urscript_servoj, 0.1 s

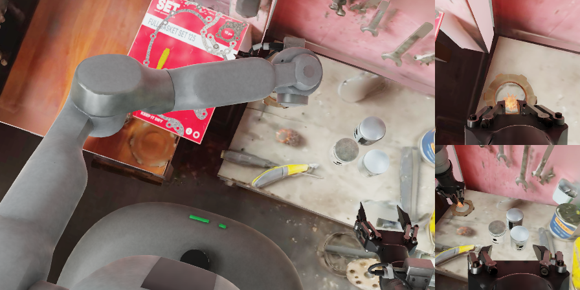R joints -8 -11 -75 135 74 -1 25, 326 -303 201, 67 18 -72, 25 -97 0, 71. L joints -2 -87 64 -53 -141 15 -65, 544 -45 30, 18 4 -98, 23 -97 0, 19. Camera 167 -20 1273, 16 6 -99, 33 -94 0
servoj([-0.1401, -0.1912, -1.3104, 2.3505, 1.2926, -0.0204, 0.4306]) # right
rq_move(67) # right
servoj([-0.0340, -1.5135, 1.1089, -0.9273, -2.4662, 0.2628, -1.1312]) # left
rq_move(205) # left

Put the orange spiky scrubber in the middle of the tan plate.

rq_move(65) # right
servoj([-0.0267, -1.5184, 1.1175, -0.9102, -2.4514, 0.2683, -1.1083]) # left
rq_move(255) # left
